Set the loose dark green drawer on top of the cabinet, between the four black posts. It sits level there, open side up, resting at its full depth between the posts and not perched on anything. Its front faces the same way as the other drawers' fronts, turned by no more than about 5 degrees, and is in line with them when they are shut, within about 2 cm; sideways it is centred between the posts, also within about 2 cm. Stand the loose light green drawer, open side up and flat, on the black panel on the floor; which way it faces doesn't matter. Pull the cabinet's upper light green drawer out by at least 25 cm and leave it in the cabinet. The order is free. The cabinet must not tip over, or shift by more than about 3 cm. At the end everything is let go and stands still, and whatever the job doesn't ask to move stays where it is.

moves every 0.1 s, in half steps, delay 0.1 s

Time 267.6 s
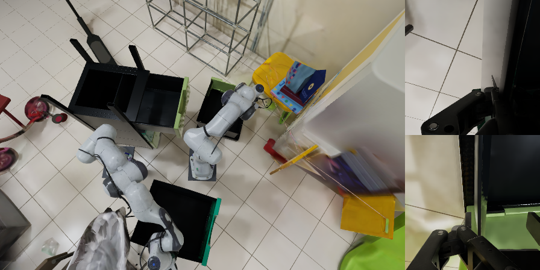C571 R601913473496597524405489530068e553773390 L461865174521597492532501595005e405755280

L556376430490548497495
L563364429493552496495
L564362432493552496495
L562362449496552495495
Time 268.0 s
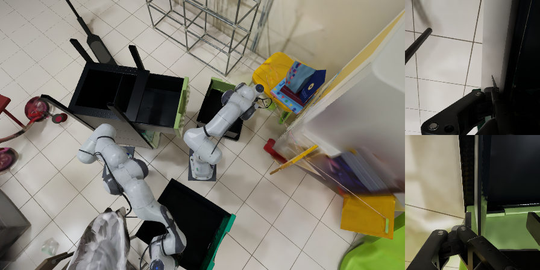C571 R601913473496597524405489530068e553773390 L467845166518597484557503582005e406753282

L560362461497550496495
L551360479499544497495
L544356493502536496495
L529352504503524495495
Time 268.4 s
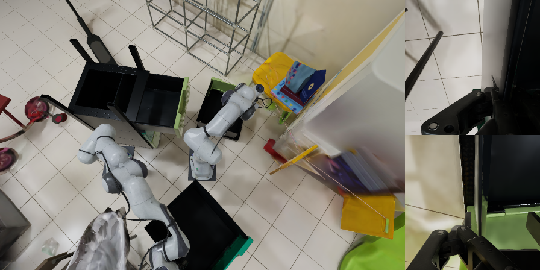C571 R602913473496597524405489530068e553773389 L471823164513597481576502565005e405750282

L517348511504516493495
L505344516503508490495
L497342519504504488495
L493344523502498488495
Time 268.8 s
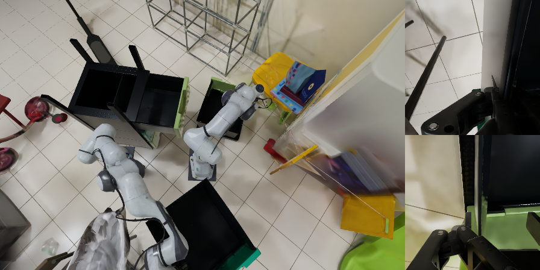C571 R602913473496597524405489530068e553773389 L469800167513598484582498558005e401744283

L491346527501496489495
L490350533498492490495
L491352536498490490495
L491354543498490490495e461444518
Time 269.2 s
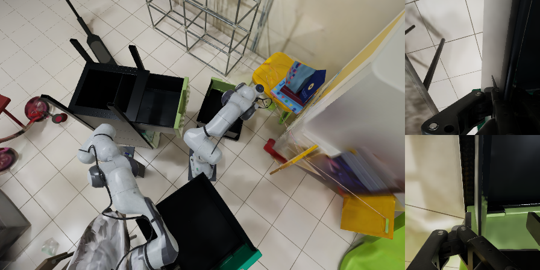C571 R602913473496597524405489530068e553773389 L463777173516598488582494557005e396734286

L492356550497488492495
L497358559496486491495
L500358565497488487495
L505364577497488487495
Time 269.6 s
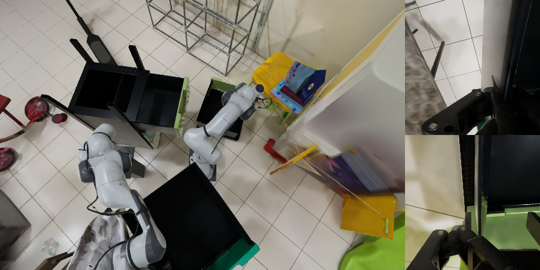C571 R602913473496597524405489530068e553773389 L456755182517598490580493560005e390724290

L509370588497490489495
L518382601496492491495
L524390611496494491495
L535404619496496491495
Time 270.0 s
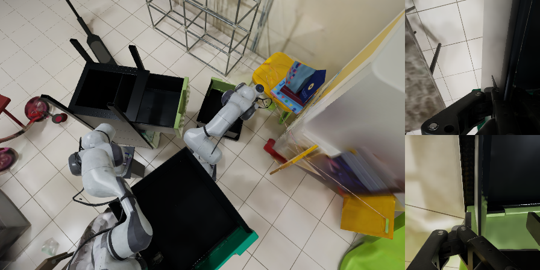C571 R601913473496597524405488530068e553773389 L451736197518598490578492561005e384716298

L542414623496496491495
L547430614495498493495
L549442602493498492495
L548448590493498492495
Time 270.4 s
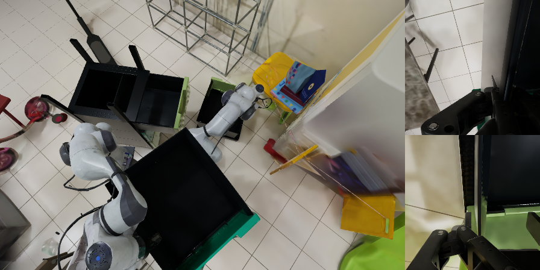C571 R601913473496597524405488530068e553773390 L452725215517598491579492561005e377708308

L549450584491498491495
L549448584492496489495
L551444585492496489495
L551442589492496489495
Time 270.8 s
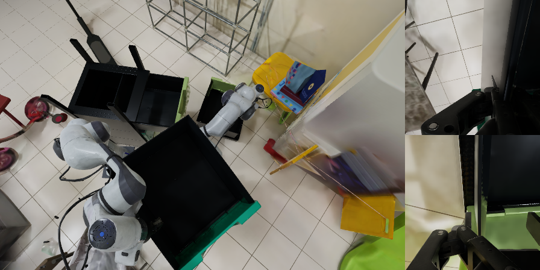C571 R601913473496597524405488530068e553773389 L453720227515598490580494560005e372704314

L551438594492496489495
L551436594490494488495
L550436595491494486495
L547436596491494486495
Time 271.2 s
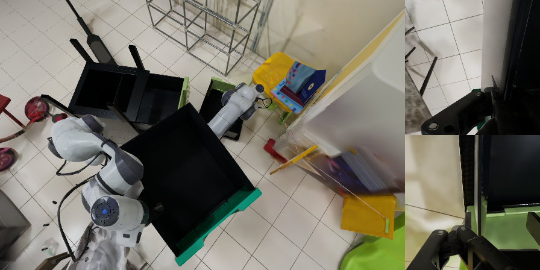C571 R601913473496597524405488530068e553773389 L453715240514599490580495560005e366702318

L543436596491494486495
L540436597491492486495
L537434598491492486495
L537434598492492485495
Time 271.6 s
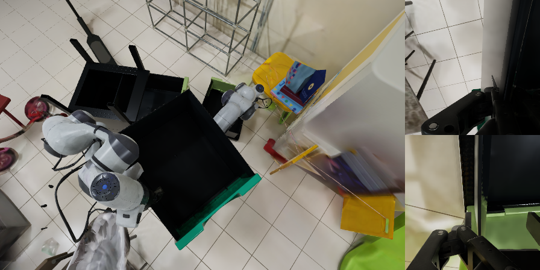C571 R601913473496597524405488530068e553773389 L453709254513599490579496561005e360700320

L534436596492492485495
L531436597492492485495
L529438596492490485495
L528438598492490485495
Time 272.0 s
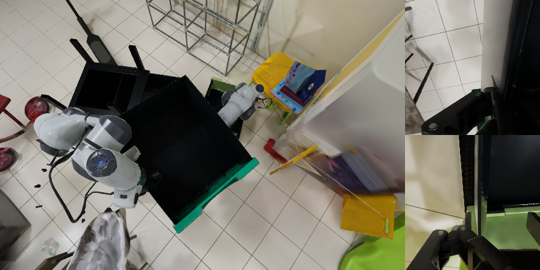C571 R601913473496597524405488530068e553773389 L450704267513599490578497562005e355700322

L526440599492490485495
L524442598492490485495
L522444597493490483495
L519444598493488483495
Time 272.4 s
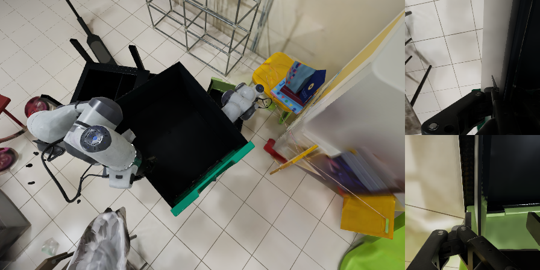C571 R601913473496597524405488530068e553773389 L446699280512599490576497564005e350699323

L518446597493488483495
L513448597493488483495
L512450599495488484495
L511452596496488482495
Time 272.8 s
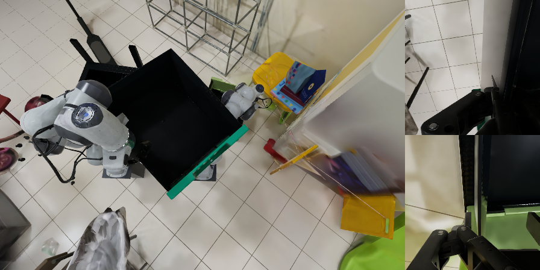C571 R601913473496597524405488530068e553773389 L441695293513599490574497567005e344699324

L509454597496488482495
L509454597496488482495
L507456596496486482495
L505458595496486482495
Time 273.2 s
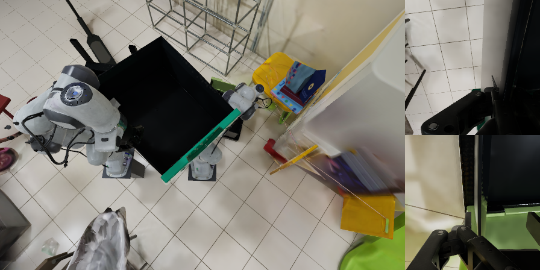C571 R601913473496597524405488530068e553773389 L434691306513599491571497570005e339699325

L503460594496486482495e480504494
L502462593496486482495e481504493
L501464595498486483495
L498464596498484481495
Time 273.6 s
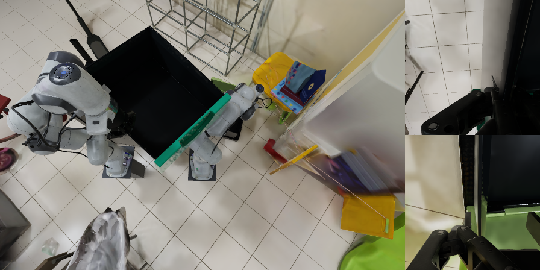C571 R601913473496597524405488530068e553773389 L427689318514599490568498574005e334700324

L498464596498484481495
L495466597500484482495
L493468597502484483495
L492470599503482481495
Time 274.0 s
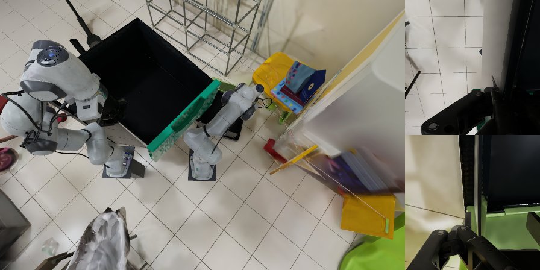C571 R601913473496597524405488530068e553773389 L418687329514598489564499577005e329701324

L491472601505482482495
L489474605507480481495
L485474607509480482495
L483476608511480483495
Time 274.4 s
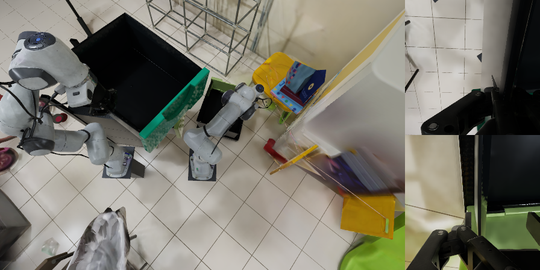C571 R601913473496597524405488530068e553773389 L409687338516598488559500581005e324703323

L481478607510480485495
L479478606512480486495
L478480603512478486495
L478480603512478486495
